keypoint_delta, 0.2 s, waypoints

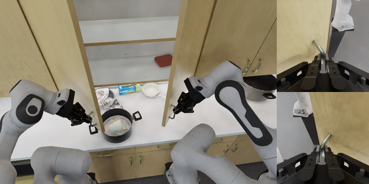R 194 696 565, -62 78 -9, -11 3 99, 9. L -245 702 512, 65 75 8, 13 0 -99, 8. Camera 1149, 0 71 71, 100 0 0

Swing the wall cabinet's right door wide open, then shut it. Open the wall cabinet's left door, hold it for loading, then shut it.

R563499486501497491497496473 L444497469494504488501504472
